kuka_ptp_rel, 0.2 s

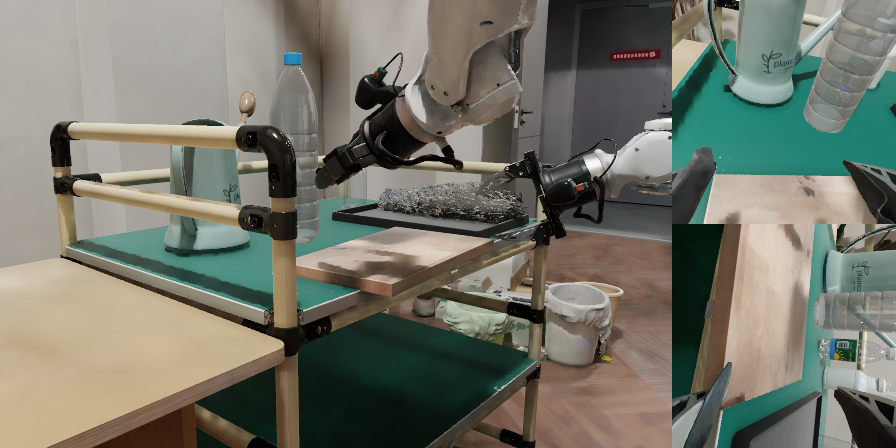R joints -101 -73 69 -111 -78 4 27, 461 -50 90, 85 35 -40, 38 12 92, 78. L joints 150 58 -107 -108 -148 -38 16, 555 209 170, 85 -10 -52, 1 -98 20, 86. Camera 5 829 262, 66 -72 -19, -74 -67 0

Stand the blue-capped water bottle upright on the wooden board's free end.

R: PTP_REL {A1 -3.23, A2 -0.29, A3 -1.93, A4 1.97, A5 -2.34, A6 0.24, A7 -10.03}
R: GRIP(70.6)
L: PTP_REL {A1 -1.70, A2 0.96, A3 -0.12, A4 0.47, A5 1.33, A6 -0.14, A7 -0.02}
